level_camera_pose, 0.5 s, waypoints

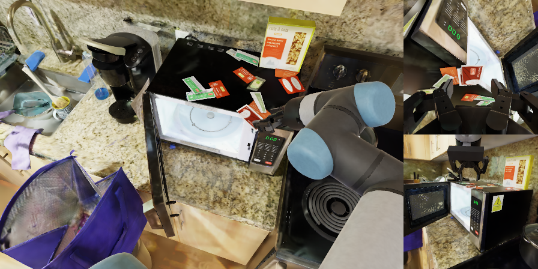R 172 530 450, -40 75 52, -79 0 -61, 57. Camera 871, 0 80 60, 100 0 0
R543633362460575552421500439057

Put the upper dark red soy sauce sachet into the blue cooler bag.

R541640364464574557420508440058
